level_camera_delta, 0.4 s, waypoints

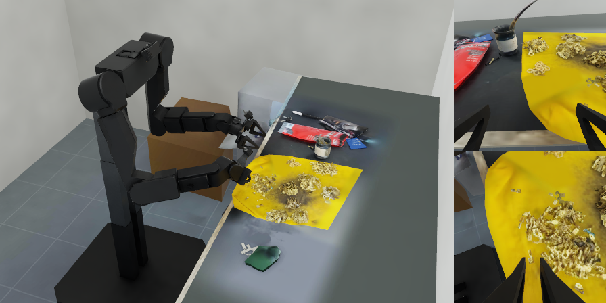R 77 1183 1545, 48 71 51, 73 0 -69, 17. L 138 1146 1757, 88 34 -32, -35 2 -94, 99. Camera 1213, 0 56 83, 100 0 0

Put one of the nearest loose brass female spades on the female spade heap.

R500513506501500500499 L500500500
